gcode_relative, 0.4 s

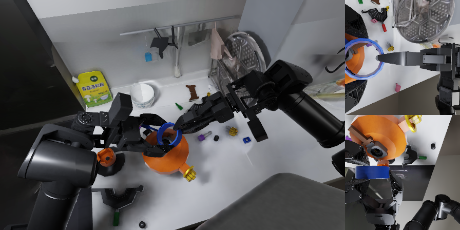R 418 -14 261, 1 86 -50, 0 50 86, 26. L 416 14 242, 0 -86 -50, -100 0 0, 76. Camera 143 81 766, 54 -15 -83, -26 -97 0

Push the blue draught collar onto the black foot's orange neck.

T1 G91 G1 X0.6 Y-0.2 Z-0.4 A0.1 B0.0 C0.0 S40.3
T2 G91 G1 X0.0 Y0.0 Z0.0 A0.0 B0.0 C0.0 S33.9
